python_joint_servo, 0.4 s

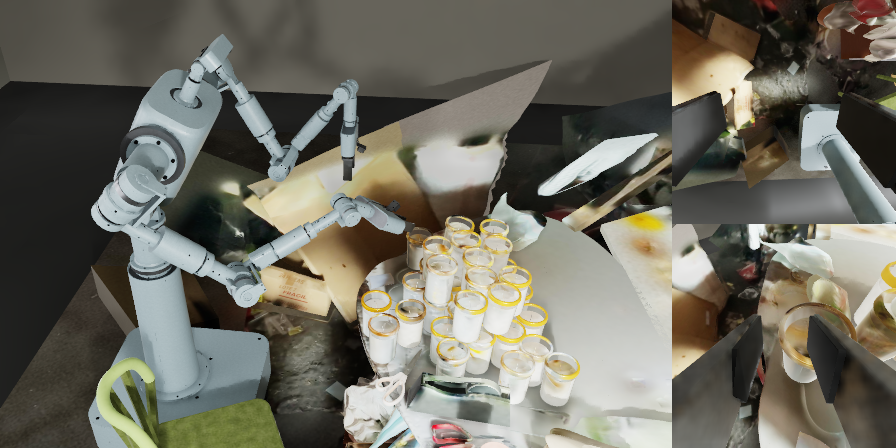R joints 165 -103 -115 -63 20 56 -11, 660 108 149, 63 53 -57, 64 -77 1, 36. L joints -147 -90 101 -114 -11 141 -17, 457 401 161, 0 -3 -100, -2 -100 3, 88. Camera 615 -1624 1325, -8 82 -56, 100 10 0
right.servo_j([2.883, -1.798, -2.012, -1.108, 0.348, 0.969, -0.195])
right.gripper.move(0.036)
left.servo_j([-2.561, -1.572, 1.761, -1.997, -0.188, 2.468, -0.301])
left.gripper.move(0.088)

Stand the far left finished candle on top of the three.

right.servo_j([2.891, -1.846, -1.958, -1.024, 0.308, 0.925, -0.246])
